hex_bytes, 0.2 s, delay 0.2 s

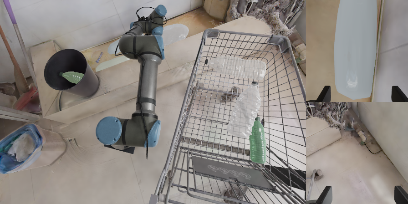R 800 516 201, 11 88 46, 98 -1 -21, 88. L -235 1246 934, -60 79 12, -45 -46 76, 87. Camera 1360, -11 96 26, 99 11 0

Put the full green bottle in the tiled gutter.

80080080080080080000092783C5CE88578D89B002
